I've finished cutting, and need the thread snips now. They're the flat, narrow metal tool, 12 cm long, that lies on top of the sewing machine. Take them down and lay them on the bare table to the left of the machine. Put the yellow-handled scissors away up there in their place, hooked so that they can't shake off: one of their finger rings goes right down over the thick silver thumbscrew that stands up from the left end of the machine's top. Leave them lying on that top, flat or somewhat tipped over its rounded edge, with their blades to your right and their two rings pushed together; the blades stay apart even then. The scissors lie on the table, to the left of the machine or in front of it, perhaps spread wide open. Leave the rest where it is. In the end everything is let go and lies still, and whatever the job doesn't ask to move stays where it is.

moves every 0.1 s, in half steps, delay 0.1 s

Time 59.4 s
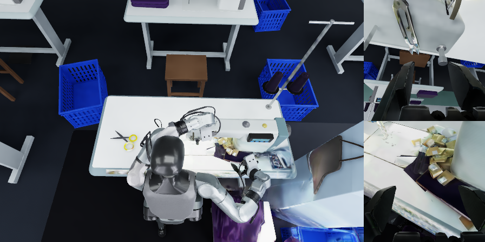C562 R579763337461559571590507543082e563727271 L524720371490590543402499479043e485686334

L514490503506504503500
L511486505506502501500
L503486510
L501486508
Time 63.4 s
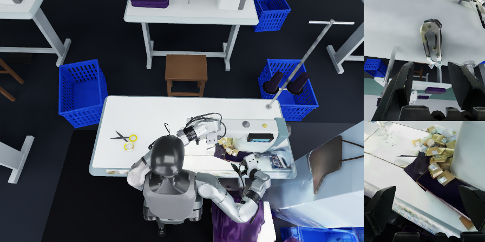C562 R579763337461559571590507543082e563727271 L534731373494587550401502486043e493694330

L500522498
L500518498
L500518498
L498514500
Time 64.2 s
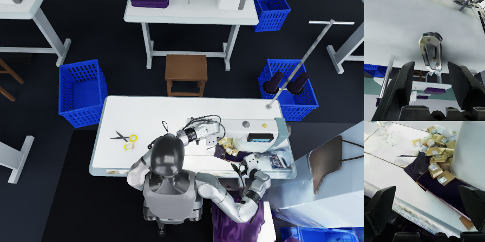C562 R579763337461559571590507543082e563727271 L534734373495586550401502485043e492692330

hold
L500502500500500500460
L500504500500500500460
L500504500500500500472
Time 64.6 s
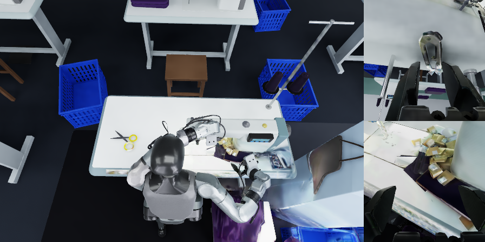C562 R579763337461559571590507543082e563727271 L534734373495586550401502485019e492692330

L498502500500500500482
L500502498500500500482
L500504498500500502482
L491474493
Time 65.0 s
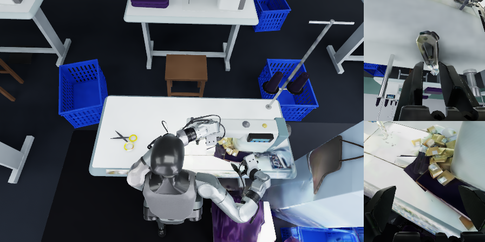C562 R579763337461559571590507543082e563727271 L534734373495586550401503484019e492691330

Re500500500 L491474493e490478499
Re500500500 L495482492e490484503
Re500500500 L500496498e494498505
L490466499
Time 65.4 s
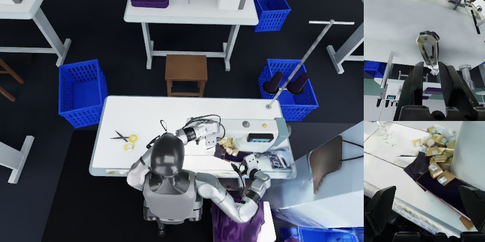C562 R579763337461559571590507543082e563727271 L533731372494587549401501486019e491689330

Re500500500 L490466499e486478501
Re500500500 L492474501e488486503
L491466493
Re500500500 L490466497e486482501
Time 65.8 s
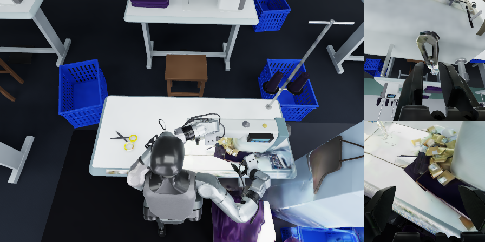C562 R579763337461559571590507543082e563727271 L531727371494587549401502485019e489687331

Re500500500 L494474499e490488501
L491464493
L490466497
L494476497
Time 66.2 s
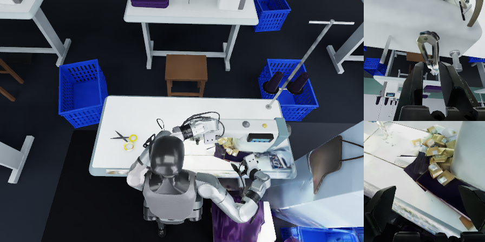C562 R579763337461559571590507543082e563727271 L529721371494586550401502485019e487685331

L500492498
L500492500
L500492500
L502492500
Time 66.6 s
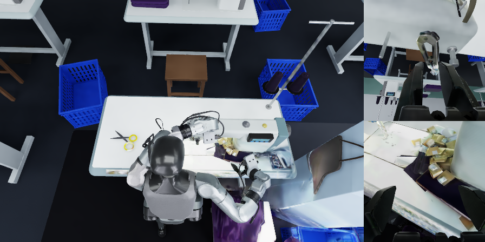C562 R579763337461559571590507543082e563727271 L529721370494586550401501485019e487684331

L502494500
hold
hold
hold
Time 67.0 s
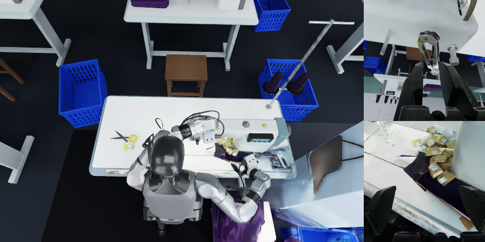C562 R579763337461559571590507543082e563727271 L529720370494586550401502485019e486684331

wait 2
Re500500500 Le498500504
L470498505
L439498512
L417500514498500502490
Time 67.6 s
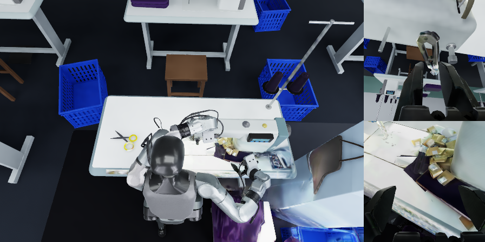C562 R579763337461559571590507543082e563727271 L524718372495586550401504483019e482681332

L422510506499506506490
L420506508499504506490e433464496
L420506508499504506490e435470490
L418510506497502506490
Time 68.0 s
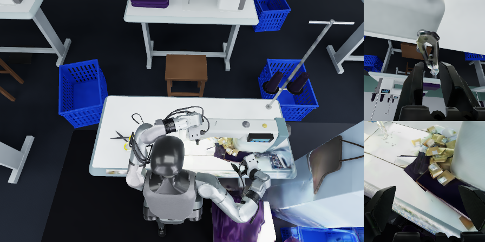C562 R579763337461559571590507543082e563727271 L510717374494586551401502484019e467674334

L418512506494502505490
L418506508496504504490
L422514508499504506490
L423522510499504506490
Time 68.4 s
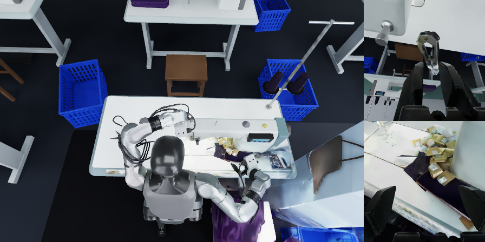C562 R579763337461559571590507543082e563727271 L494718376493587548401502483019e455672332

L427526509499506506490
L436542508499506506490
L446562507499506506490
L454572506499504506490
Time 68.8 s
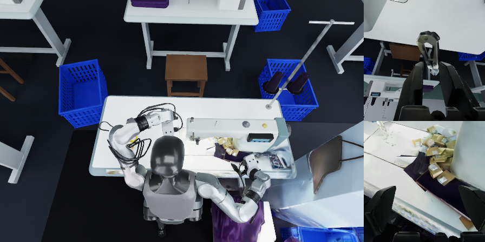C562 R579763337461559571590507543082e563727271 L482724378492587548401500485019e446674332

L471578507
L486582503
L494586503
L498584504
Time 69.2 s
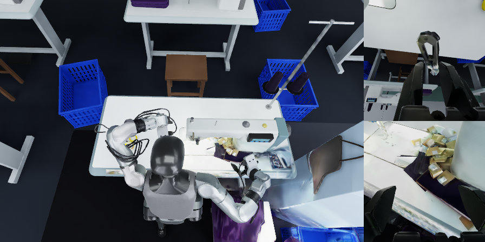C562 R579763337461559571590507543082e563727271 L477738379491588547401499484019e444678336

L502584504
L504582504
L504582504
L504580504e511554535
